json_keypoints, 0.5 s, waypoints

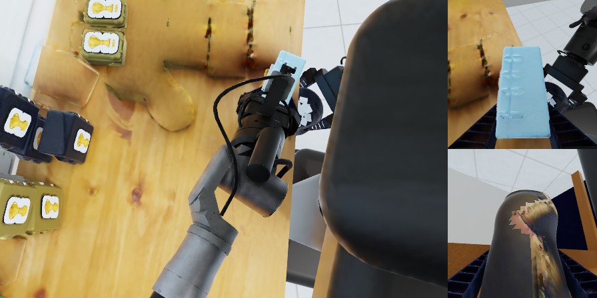R 71 -248 -93, 57 47 -67, -64 77 0, 91. L 148 -224 84, -12 -77 -62, -99 16 -1, 57. Camera 197 41 873, 4 -15 -99, -97 -24 0
{"right": {"points": [3.0, -304.8, -12.3, 107.1, -290.6, -92.8, 35.5, -205.3, -93.2]}, "left": {"points": [162.3, -130.6, 158.3, 109.8, -217.4, 83.5, 185.9, -229.6, 84.1]}}

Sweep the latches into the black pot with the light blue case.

{"right": {"points": [2.9, -304.6, -12.4, 93.9, -274.7, -92.9, 48.4, -220.6, -93.2]}, "left": {"points": [185.7, -77.0, 159.5, 167.6, -171.5, 85.7, 203.3, -171.5, 85.6]}}
